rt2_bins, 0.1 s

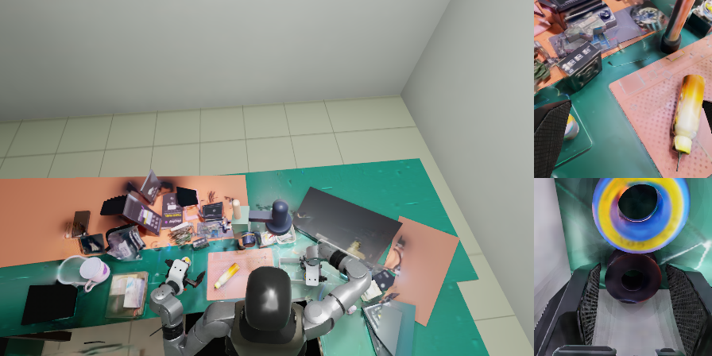R 231 -157 17, -1 -1 -100, -3 100 -1, 38. L 163 275 166, 75 -33 -58, -38 -93 4, 82. Camera -91 17 1199, 53 2 -85, 7 -100 2

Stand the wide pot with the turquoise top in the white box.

0 127 129 129 129 128 128 109 128 128 128 128 128 128 0
